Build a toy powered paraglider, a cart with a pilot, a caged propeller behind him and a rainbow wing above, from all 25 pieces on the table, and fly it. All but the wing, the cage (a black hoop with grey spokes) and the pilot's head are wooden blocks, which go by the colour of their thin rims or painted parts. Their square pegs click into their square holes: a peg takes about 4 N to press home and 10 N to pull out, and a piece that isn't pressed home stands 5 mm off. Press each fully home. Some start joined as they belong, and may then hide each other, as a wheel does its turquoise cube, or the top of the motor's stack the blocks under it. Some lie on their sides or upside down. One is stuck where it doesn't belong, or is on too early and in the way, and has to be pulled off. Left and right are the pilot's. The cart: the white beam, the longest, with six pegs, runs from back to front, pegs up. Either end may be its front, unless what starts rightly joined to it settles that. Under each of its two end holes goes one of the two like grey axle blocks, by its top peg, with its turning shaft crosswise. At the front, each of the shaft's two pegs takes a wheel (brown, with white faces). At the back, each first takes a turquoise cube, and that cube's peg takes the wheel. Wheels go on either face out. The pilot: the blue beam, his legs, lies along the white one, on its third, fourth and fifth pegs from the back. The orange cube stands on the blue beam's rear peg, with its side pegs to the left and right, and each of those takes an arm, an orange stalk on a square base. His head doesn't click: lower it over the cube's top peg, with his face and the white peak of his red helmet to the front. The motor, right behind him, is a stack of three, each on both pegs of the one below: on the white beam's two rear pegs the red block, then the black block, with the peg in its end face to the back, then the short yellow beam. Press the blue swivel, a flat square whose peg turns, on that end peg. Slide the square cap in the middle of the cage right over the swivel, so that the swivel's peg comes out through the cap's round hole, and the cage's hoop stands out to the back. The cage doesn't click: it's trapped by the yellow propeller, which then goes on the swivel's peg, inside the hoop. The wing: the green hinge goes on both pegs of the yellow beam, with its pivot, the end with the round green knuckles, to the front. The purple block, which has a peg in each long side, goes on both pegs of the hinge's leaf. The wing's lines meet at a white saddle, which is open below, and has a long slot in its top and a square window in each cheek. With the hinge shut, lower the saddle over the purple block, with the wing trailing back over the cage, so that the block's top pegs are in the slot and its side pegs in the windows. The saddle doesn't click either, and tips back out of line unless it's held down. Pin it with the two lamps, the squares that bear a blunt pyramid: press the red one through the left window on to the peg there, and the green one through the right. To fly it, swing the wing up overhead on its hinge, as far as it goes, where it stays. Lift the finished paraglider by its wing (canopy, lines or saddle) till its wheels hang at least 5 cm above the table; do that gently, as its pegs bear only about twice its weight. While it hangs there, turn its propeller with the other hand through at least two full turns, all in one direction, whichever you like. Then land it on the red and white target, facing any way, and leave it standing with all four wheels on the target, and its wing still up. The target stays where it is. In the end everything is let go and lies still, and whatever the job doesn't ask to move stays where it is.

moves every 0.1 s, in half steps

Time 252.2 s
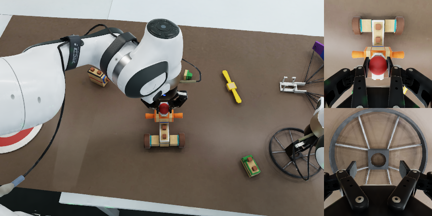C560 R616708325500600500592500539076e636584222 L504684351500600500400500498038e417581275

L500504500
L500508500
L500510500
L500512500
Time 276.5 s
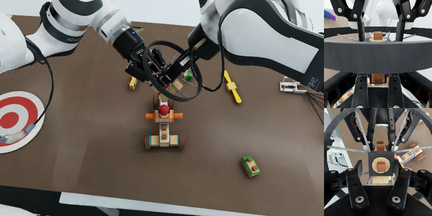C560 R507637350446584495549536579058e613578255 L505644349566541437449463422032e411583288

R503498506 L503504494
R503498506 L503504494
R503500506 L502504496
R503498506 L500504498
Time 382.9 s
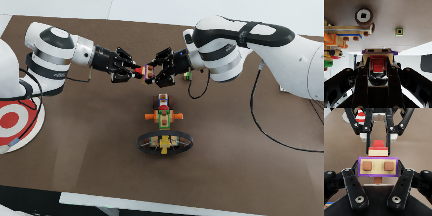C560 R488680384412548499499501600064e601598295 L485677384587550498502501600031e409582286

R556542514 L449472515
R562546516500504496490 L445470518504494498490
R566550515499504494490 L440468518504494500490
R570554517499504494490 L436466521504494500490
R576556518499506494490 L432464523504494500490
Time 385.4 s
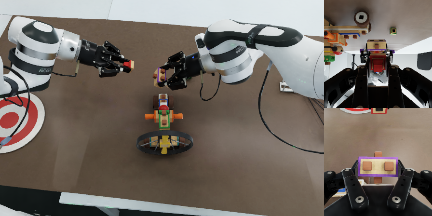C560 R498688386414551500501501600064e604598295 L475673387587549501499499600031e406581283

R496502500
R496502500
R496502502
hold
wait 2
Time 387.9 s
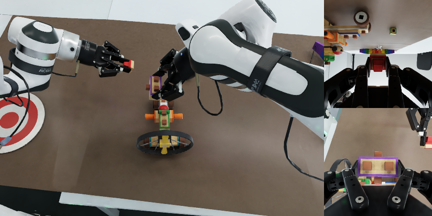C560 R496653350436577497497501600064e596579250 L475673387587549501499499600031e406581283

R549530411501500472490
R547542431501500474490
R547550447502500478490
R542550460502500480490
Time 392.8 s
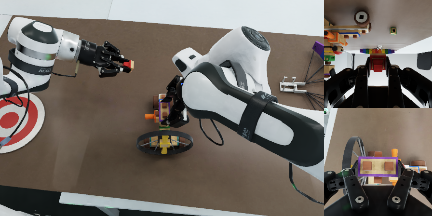C560 R503667338449586498497501600064e595578241 L475672387587549501499499600031e406581283

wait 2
R500504498
hold
R500504498
R500504498
R502504498
R502504498
R502504498
R502504498
R502504498
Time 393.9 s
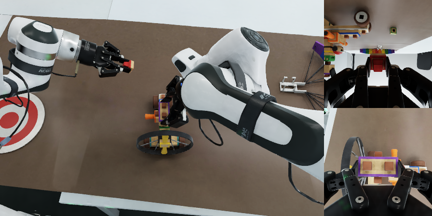C560 R502668338449586498497501600064e595578241 L475672387587549501499499600031e406581283

R502504498
hold
R500506498
R500510498
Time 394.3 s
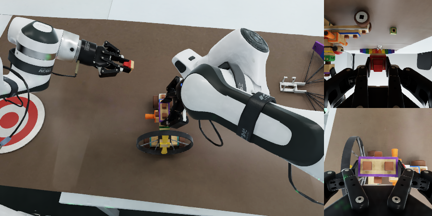C560 R502668338449586498497501600064e595578241 L475672387587549501499499600031e406581283

R500508498
R500506498
R500504500
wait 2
R502508498
R502514498
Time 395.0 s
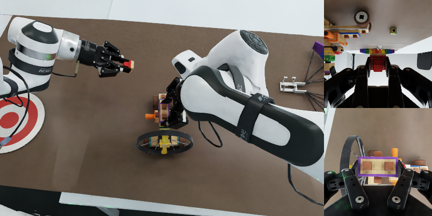C560 R502669338449586498497500600064e595578241 L475672387587549501499499600031e406581283

R504520496
R504526496
R505532493496498500490
R507536491
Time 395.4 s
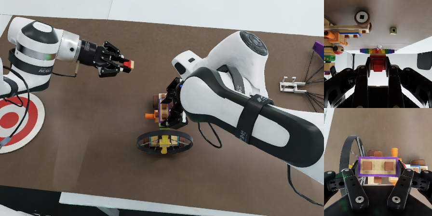C560 R502669338449586499498500600064e595578241 L475672387587549501499499600031e406581283

R507542491
R509546489
R511550489496498498490
R513550489494498499490
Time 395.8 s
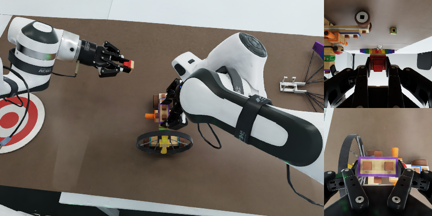C560 R502670338449586499498500600064e595578242 L475672387587549501499499600031e406581283

R513556487494498499490
R515564486494498499490
R515564486494498499490
R515562486494498499490
R515562484494496497490
R514562482494496497490
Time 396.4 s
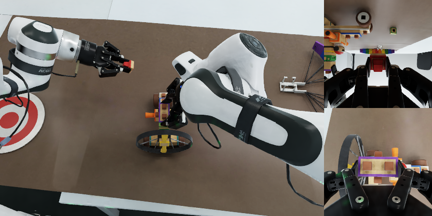C560 R502670339449586500499499600064e595578242 L475672387587549501499499600031e406581283

R514562480492496497490
R514562478492496497490
R512546481494496497490
R508530483494496499490
R505514487
R501498490496496498490
R501498490
R501498490
R503498490
R503498490
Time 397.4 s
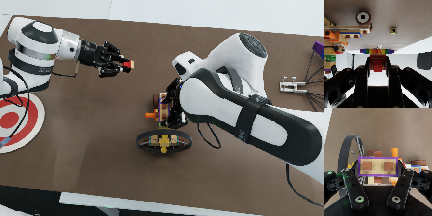C560 R502670339449586500498499600064e595578242 L475672387587549501499499600031e406581283

R503498492
R501500494
hold
hold
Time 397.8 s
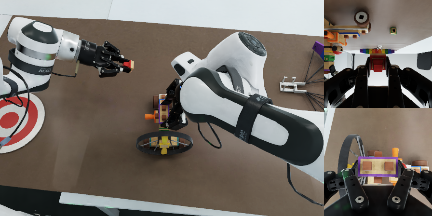C560 R502670338449586498497501600064e595578242 L475672387587549501499499600031e406581283

hold
hold
hold
R502500502500500500514
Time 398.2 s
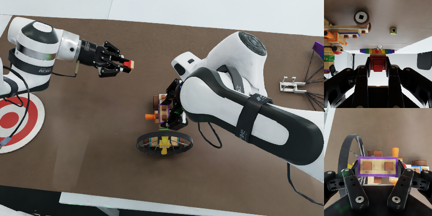C560 R502670338449586498497501600064e595578242 L475672387587549501499499600031e406581283

R502500502500502500511
R502500502500502500511
R500500502502502500506
hold
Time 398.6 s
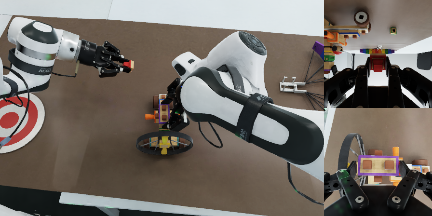C560 R503671338449586497497501600075e595578242 L475672387587549501499499600031e406581283

hold
hold
hold
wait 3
R506476499
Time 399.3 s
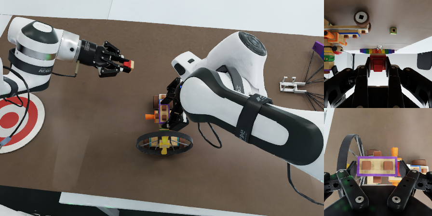C560 R503670338449586498497501600075e595578242 L475672387587549501499499600031e406581283

R514452499
R530422501
R546398501
R569410509497500492500
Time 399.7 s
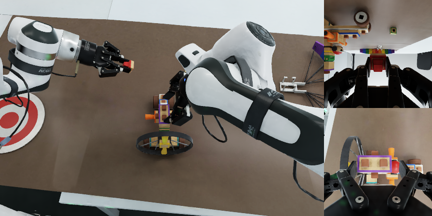C560 R505663340449586499498500600075e596578240 L475672387587549501499499600031e406581283

R588432515496500484500
R597458520496500480500
R599478526496502478500
R602488530494502479500
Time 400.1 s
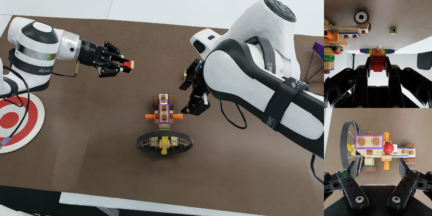C560 R518657344457590499499501600075e597578237 L475672387587549501499499600031e406581283

R602494532494502477500
R572492521494500484500
R571496523494500484500
R573500525494500482500
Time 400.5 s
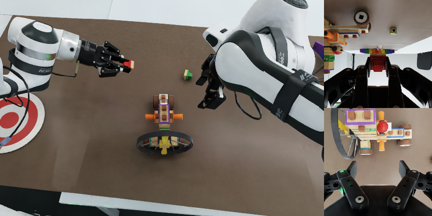C560 R529658347465594499501502600075e598578238 L475672387587549501499499600031e406581283

R588504531492502479500
R565502528492500485500
R567504531490500485500
R572510535490500483500
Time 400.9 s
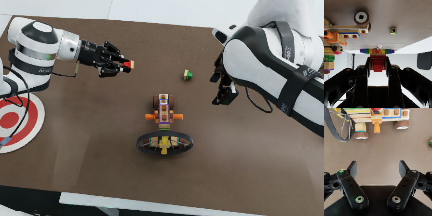C560 R541659351476597499502502600075e598578240 L475672387587549501499499600031e406581283

R584512538490502481500
R563508530491500487500
R565510532490500485500
R572512533492500483500
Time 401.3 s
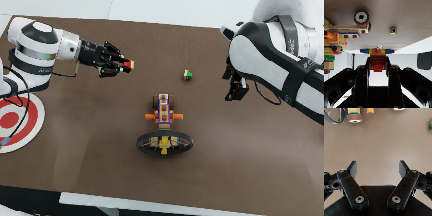C560 R550662355483599497504503600075e599578243 L475672387587549501499499600031e406581283

R582514538492502479500
R563510530493502487500
R565512530491502487500
R574514533490502483500
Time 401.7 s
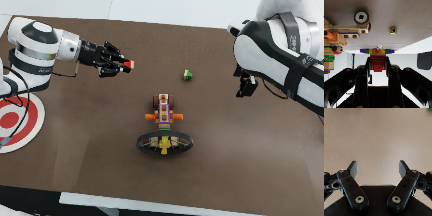C560 R561664360494600497506503600075e600578248 L475672387587549501499499600031e406581283

R586518538492502479500
R565512530492502485500
R567516531493502487500
R573518531492502483500
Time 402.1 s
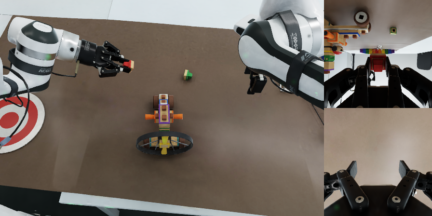C560 R571667365503600496507503600075e601578253 L475672387587549501499499600031e406581283

R588520535492502479500
R567516527490502485500
R567518529491504487500
R574520533492504485500
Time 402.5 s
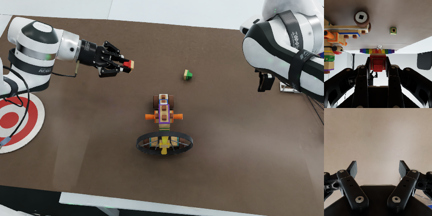C560 R581670369512599496509503600075e602579257 L475672387587549501499499600031e406581283

R588524537492504481500
R567520527492502485500
R569522529492502485500
R574524533492504483500
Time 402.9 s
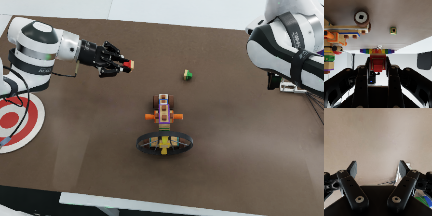C560 R590674373520598495510503599075e604580262 L475672387587549501499499600031e406581283

R586526536492504479500
R569522527492504485500
R571526529492504485500
R578528532492504483500
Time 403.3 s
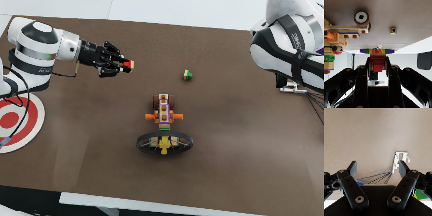C560 R600677377529595494512502599075e606581267 L475672387587549501499499600031e406581283

R588530535494504479500
R569524527492504485500
R569530529492504485500
R575532531494504482500
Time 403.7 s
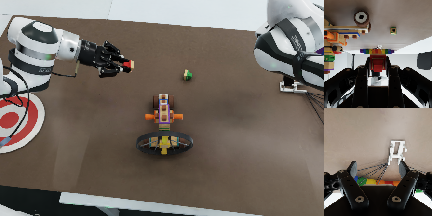C560 R611682382539592494513501599075e608584273 L475672387587549501499499600031e406581283

R586536534494506479500
R567530525494506484500
R567534527494506484500
R571538531494504481500
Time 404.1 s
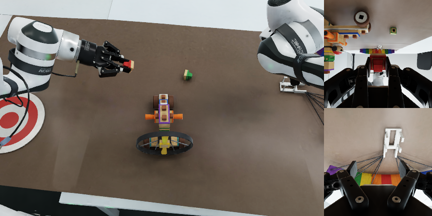C560 R621686385547588493515500599075e610586279 L475672387587549501499499600031e406581283

R580542534496504478500
R563536528494504482500
R553540525495504486500
R547538523495502488500
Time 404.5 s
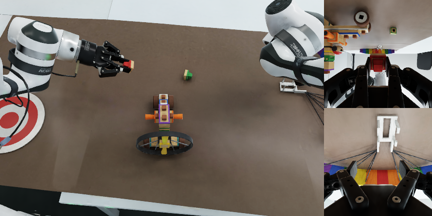C560 R629692389554584492516499599075e611590284 L475672387587549501499499600031e406581283

R544536520497502488500
R542534518497502490500
R538532518497502492500
R528522515497502494500
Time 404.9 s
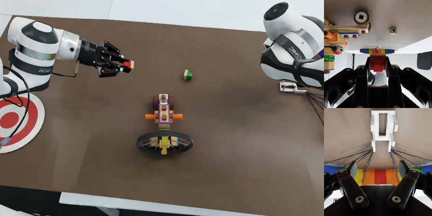C560 R633696390557582491516499599075e612592287 L475672387587549501499499600031e406581283

R522520514
R517520510
R515522509
R517524508
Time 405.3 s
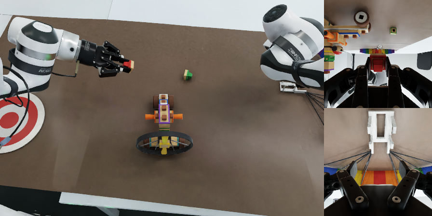C560 R634699391558581491517499599075e612593289 L475672387587549501499499600031e406581283

R517526506
R517526506
R517520506
R515514505
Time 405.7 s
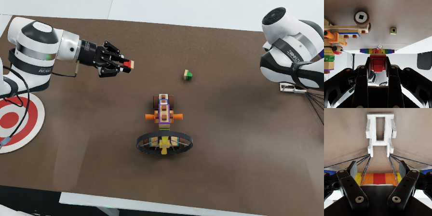C560 R635701391558581491517499599075e612594290 L475672387587549501499499600031e406581283

R515508505
R515506505
R515506505
R515506505
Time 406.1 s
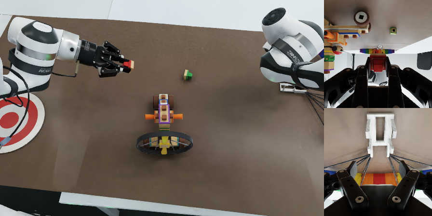C560 R635701391558581491517499599075e612594290 L475672387587549501499499600031e406581283

R513506505
R509504505
R502502504
hold
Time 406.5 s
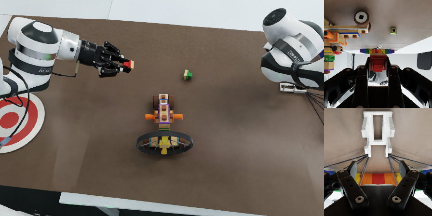C560 R637702392558581491517499598075e613595291 L475672387587549501499499600031e406581283

hold
R500496496
R502496496
R504496496
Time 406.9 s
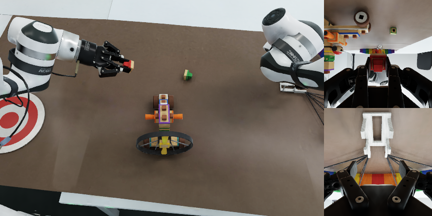C560 R636702393558581491517499598075e613595292 L475672387587549501499499600031e406581283

R502496496
R502498496
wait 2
R500512498
R500526498
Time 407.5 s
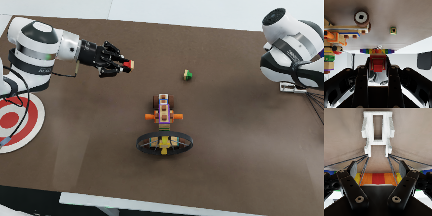C560 R637702392559580490517500598075e613595292 L475672387587549501499499600031e406581283

R502536498
R502544498
R500548500
R498544502
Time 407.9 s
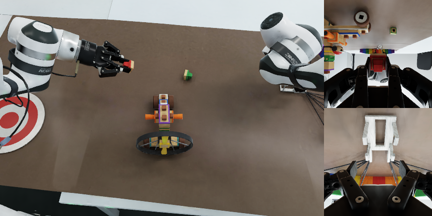C560 R637707391559580488517502599075e613597294 L475672387587549501499499600031e406581283

R496538504
R496534504
R496530504506502501500
R496530504506502501500
